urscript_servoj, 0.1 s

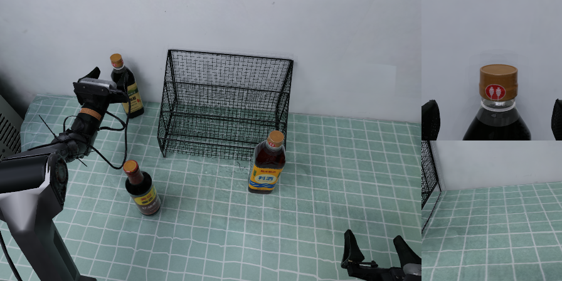R joints -2 -3 3 0 15 4, 183 -290 164, 97 2 -24, 0 -100 -7, 100. L joints 16 117 -62 27 -59 -21, 547 372 221, 99 -9 7, -9 -100 0, 76. Camera -6 36 780, 54 6 -84, 10 -99 0
servoj([-0.0316, -0.0466, 0.0564, -0.0051, 0.2705, 0.0739]) # right
rq_move(0) # right
servoj([0.2810, 2.0386, -1.0869, 0.4733, -1.0379, -0.3654]) # left
rq_move(61) # left

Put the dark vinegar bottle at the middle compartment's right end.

servoj([0.2466, 2.1091, -1.2532, 0.4781, -0.9228, -0.4046]) # left
rq_move(62) # left
